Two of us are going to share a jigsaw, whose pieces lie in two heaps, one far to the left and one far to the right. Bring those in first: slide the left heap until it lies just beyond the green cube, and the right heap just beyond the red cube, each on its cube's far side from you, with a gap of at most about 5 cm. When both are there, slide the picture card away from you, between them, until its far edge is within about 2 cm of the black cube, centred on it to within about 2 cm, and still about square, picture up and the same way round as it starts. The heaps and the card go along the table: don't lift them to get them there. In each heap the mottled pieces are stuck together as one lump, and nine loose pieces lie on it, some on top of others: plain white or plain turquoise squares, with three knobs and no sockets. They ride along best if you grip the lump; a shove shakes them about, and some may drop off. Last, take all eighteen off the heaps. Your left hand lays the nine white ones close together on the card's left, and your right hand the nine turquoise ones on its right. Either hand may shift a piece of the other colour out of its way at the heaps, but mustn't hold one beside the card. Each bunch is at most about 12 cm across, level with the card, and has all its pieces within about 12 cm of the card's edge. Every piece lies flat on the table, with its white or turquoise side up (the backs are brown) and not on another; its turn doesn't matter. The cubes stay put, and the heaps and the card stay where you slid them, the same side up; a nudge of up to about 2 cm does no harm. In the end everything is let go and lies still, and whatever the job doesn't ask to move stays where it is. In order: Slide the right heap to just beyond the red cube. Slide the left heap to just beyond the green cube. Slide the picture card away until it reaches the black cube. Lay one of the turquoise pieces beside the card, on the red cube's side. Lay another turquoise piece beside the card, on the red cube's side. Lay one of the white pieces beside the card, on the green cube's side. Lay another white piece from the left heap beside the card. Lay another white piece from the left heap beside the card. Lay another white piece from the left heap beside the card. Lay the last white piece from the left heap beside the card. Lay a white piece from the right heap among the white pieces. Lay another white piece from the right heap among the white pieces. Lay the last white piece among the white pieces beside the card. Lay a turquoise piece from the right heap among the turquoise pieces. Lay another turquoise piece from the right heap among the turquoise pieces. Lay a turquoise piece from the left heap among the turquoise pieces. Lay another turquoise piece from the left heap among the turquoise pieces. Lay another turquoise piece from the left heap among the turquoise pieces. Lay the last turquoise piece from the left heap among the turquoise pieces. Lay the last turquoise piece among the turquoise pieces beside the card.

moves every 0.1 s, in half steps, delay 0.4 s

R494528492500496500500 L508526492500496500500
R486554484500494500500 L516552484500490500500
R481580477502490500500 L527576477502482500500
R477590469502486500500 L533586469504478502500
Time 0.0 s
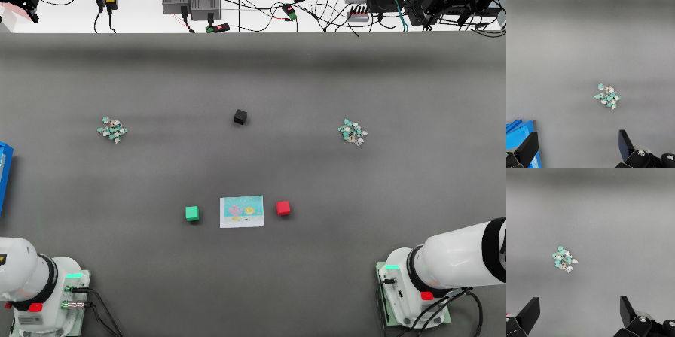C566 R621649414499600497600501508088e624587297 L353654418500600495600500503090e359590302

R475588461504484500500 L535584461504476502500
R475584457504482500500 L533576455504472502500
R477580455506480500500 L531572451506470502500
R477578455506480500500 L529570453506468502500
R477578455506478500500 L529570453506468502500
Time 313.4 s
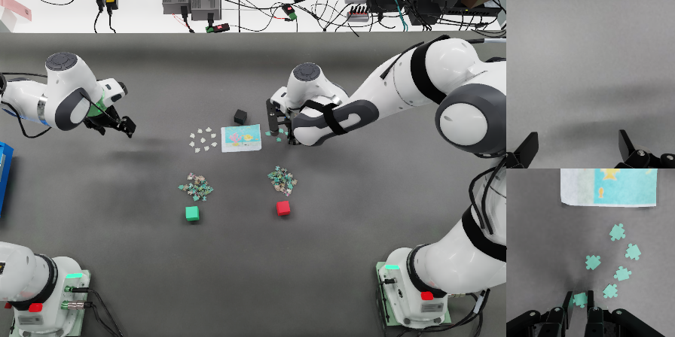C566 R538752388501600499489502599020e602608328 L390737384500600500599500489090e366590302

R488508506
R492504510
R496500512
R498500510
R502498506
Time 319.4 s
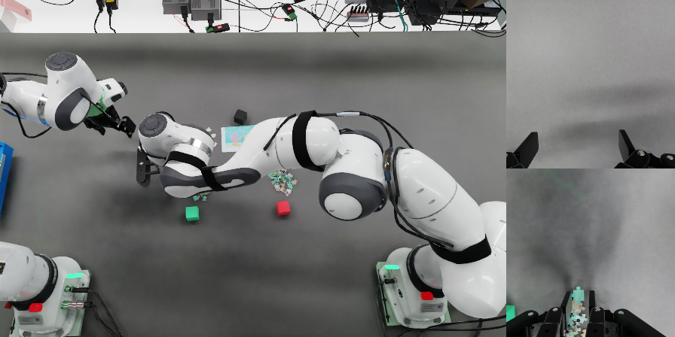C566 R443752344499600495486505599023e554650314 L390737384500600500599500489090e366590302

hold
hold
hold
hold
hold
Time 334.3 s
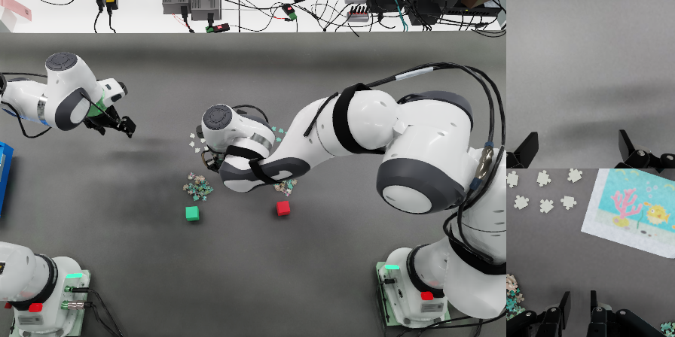C566 R483746357502600509594495535026e571614308 L390737384500600500599500489090e366590302

R437504448504540494500
R435506446504536494500
R439508450502530496500
R445508459502526496500
R455508467502522496500
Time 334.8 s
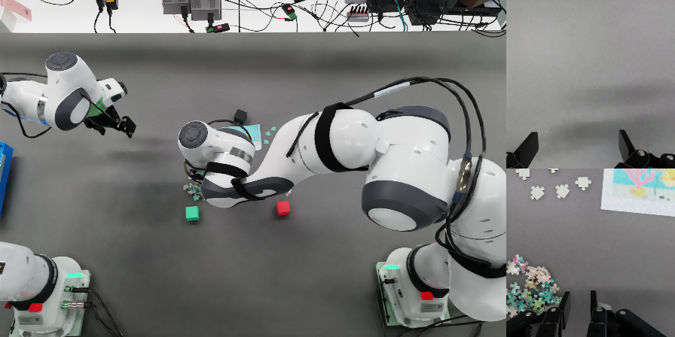C566 R472746347506599511599493514026e564618303 L390737384500600500599500489090e366590302

R467506477502520496500
R472506483500516496500
R480506487500512496500
R484506492500510496500
R486506492500508496500
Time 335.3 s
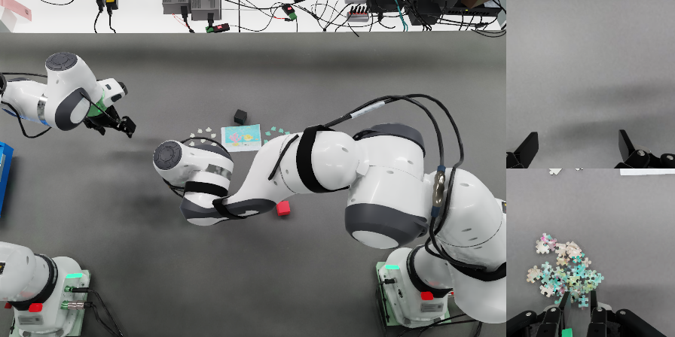C566 R461748336508599512600492499026e557625298 L390737384500600500599500489090e366590302

R488506492500508496500
R488504490500508496500
R488504490500508496500
R492502494500508498500
R496500498500508498500
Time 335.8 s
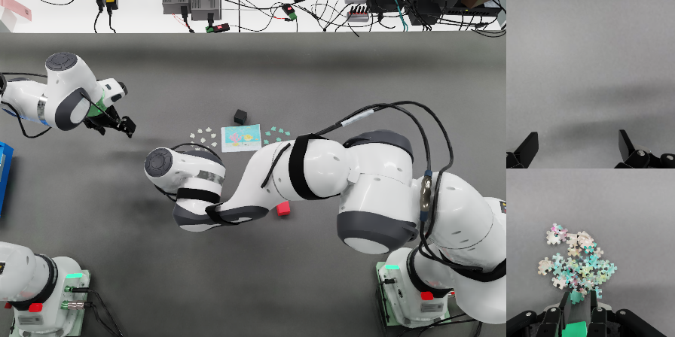C566 R457750334508599512600492497026e555628297 L390737384500600500599500489090e366590302

R500498500498508496500
R500496502498508496500
R502496502500508498500
R500496502500506498500
hold
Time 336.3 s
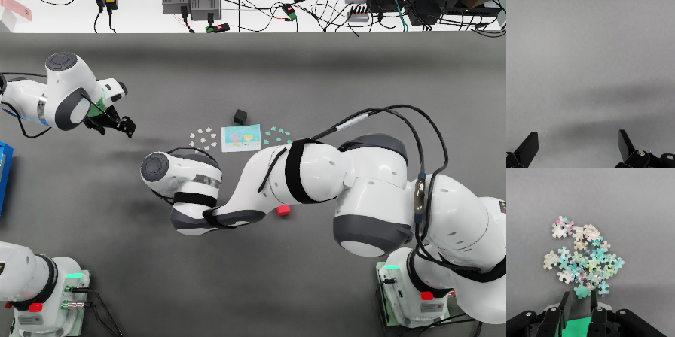C566 R456751332509599512600492497026e554630296 L390737384500600500599500489090e366590302

hold
hold
hold
hold
hold
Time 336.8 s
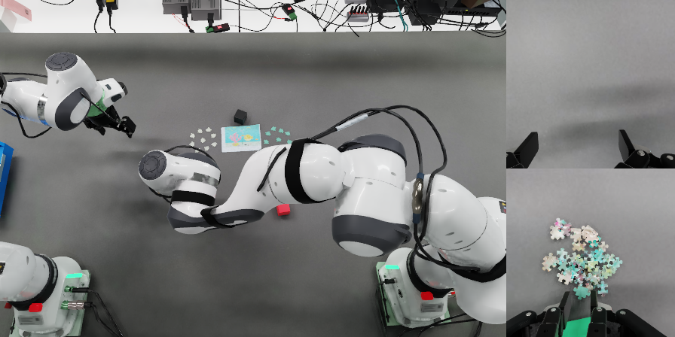C566 R456750332510599512599490494026e553631296 L390737384500600500599500489090e366590302

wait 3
R502506502500500498500
R502512504500500496500
R502512504
R500514502
R498514502
R498510502
R498508502
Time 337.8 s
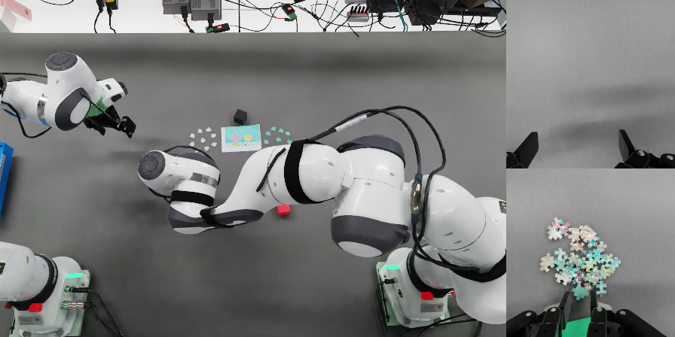C566 R456751332512599511599489494026e553631296 L390737384500600500599500489090e366590302

R498506502
R498506502
R498504502
R498504502
R496502502
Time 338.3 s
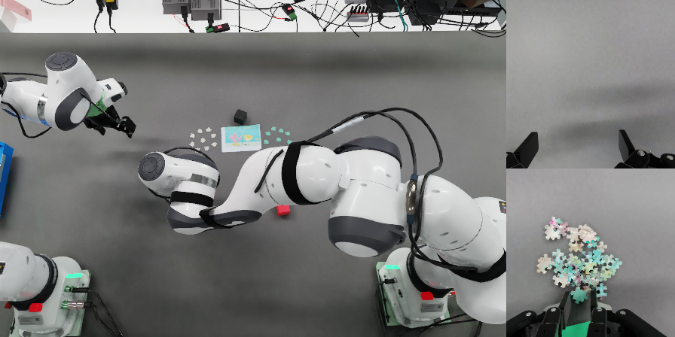C566 R457753332512599511599488494026e552633297 L390737384500600500599500489090e366590302

R496502502
R496502502
hold
R498504500
R498506500
R498504500
hold
hold
R498498502
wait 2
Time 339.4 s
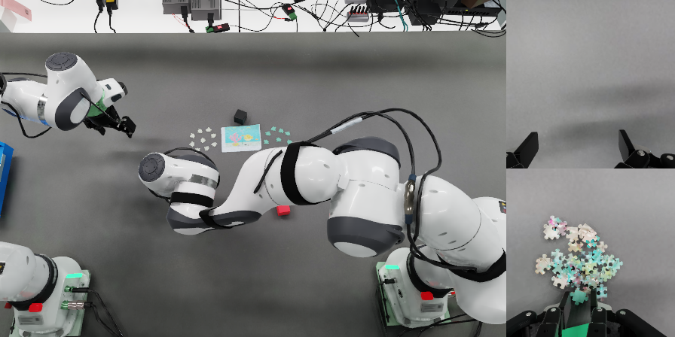C566 R457754332513599511599488494026e552634297 L390737384500600500599500489090e366590302

hold
hold
hold
hold
hold
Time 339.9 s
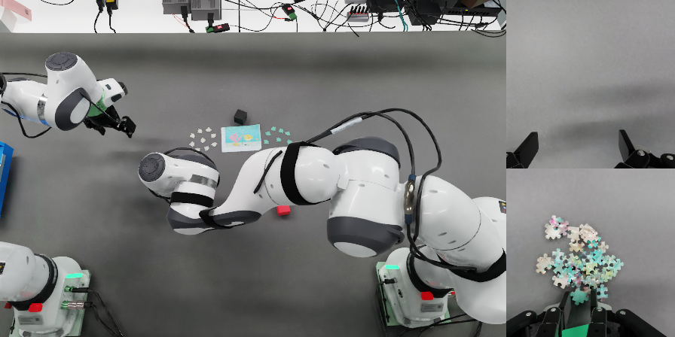C566 R456754333512599511599489494026e552634297 L390737384500600500599500489090e366590302

hold
hold
hold
hold
hold
hold
R502500500500500498491
R502500500500500498491
R502500500500500498492
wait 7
R498494500
R496490500
R496490500
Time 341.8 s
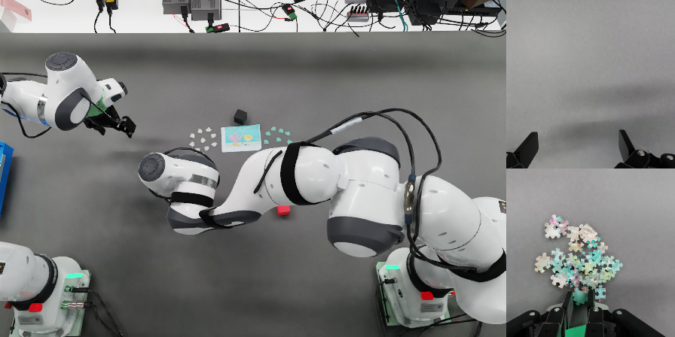C566 R456754333512599511599488494020e552634297 L390737384500600500599500489090e366590302

R496492500
R496494500
R496494500
R496494500
R498494500
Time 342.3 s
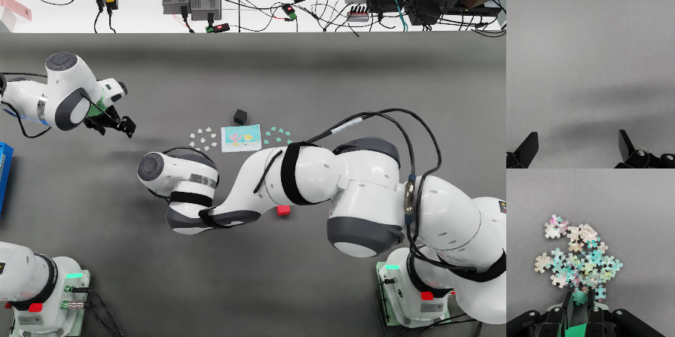C566 R457753333513598511599487494020e552634297 L390737384500600500599500489090e366590302

hold
hold
hold
R502500500
R502502500
R502504500
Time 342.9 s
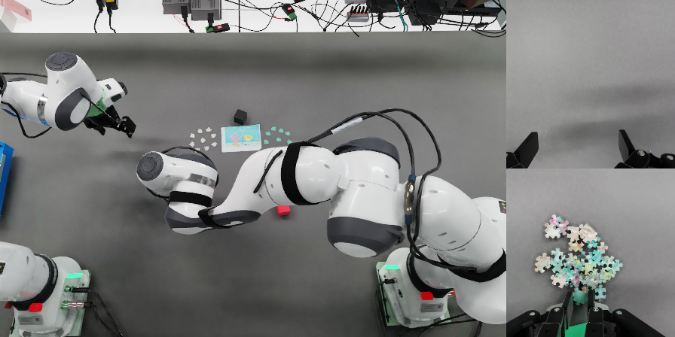C566 R456753333513598512599488494020e552634297 L390737384500600500599500489090e366590302

R502506500
R502506500
R502506500
R502506500
R502506500
R502506500500500500514
R502506500500500500505
R502506500500500500505
R502506500500500500494
R502504500
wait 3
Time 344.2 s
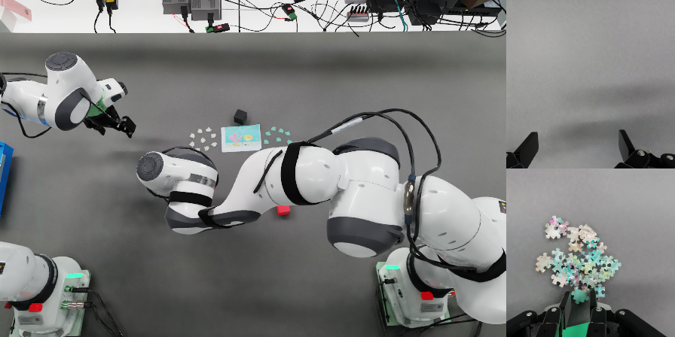C566 R456753333513598511599488494025e552634297 L390737384500600500599500489090e366590302

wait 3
R498494500
R498486500
R496458500
R494428500
R494420484
R499422466
R503446464
R509470470
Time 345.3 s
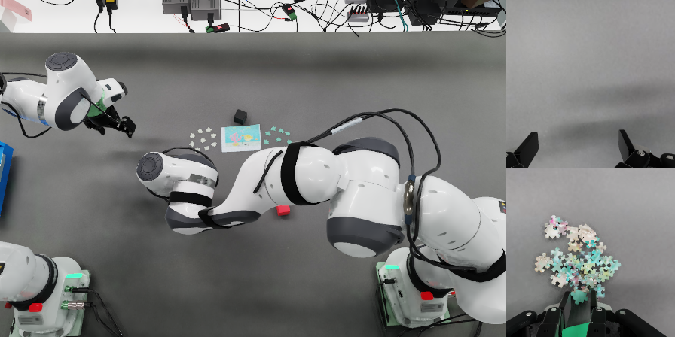C566 R456752333513599512599488494026e552633296 L390737384500600500599500489090e366590302

R513488480
R514496488
R514494492
R510492492
R508490492
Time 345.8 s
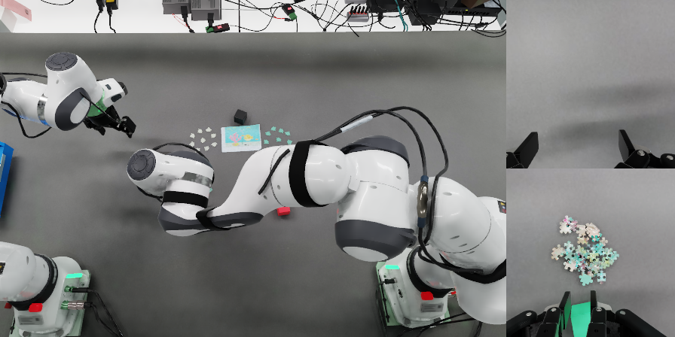C566 R454742330511599513599489495026e554629294 L390737384500600500599500489090e366590302

R506490494
R504494494
R502498494
R502500496
hold
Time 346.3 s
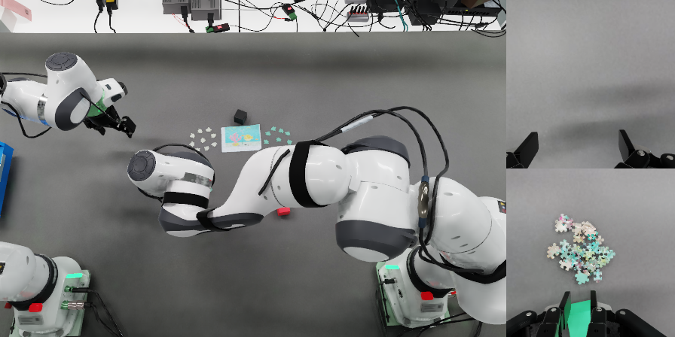C566 R455742329513598512599488494026e554628294 L390737384500600500599500489090e366590302

hold
hold
hold
hold
hold
